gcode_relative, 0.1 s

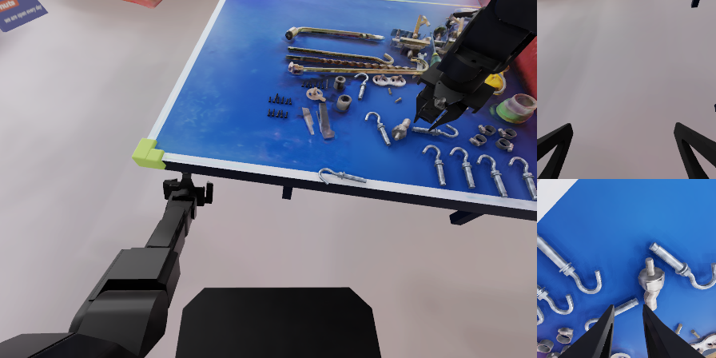R 552 -285 55, 0 1 -100, 71 70 1, 28. L 606 282 -289, 83 11 -55, 1 -98 -18, 99. Base. Camera 219 25 407, 50 0 -87, 0 -100 0

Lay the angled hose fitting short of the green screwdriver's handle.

T1 G91 G1 X6.4 Y3.5 Z1.3 A-0.3 B-0.3 C-1.8 S28.6
